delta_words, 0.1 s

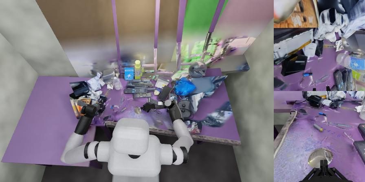R 41 1303 568, -87 48 7, 9 0 100, 0. L -276 1201 564, 23 80 56, 21 -60 77, 24. Camera 1342, 0 87 50, 100 0 0

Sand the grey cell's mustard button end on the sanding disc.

R left 3 down 1 away 2 tipaway 0 L right 106 down 72 near 13 tipnear 23 ccw 26 tipright 18
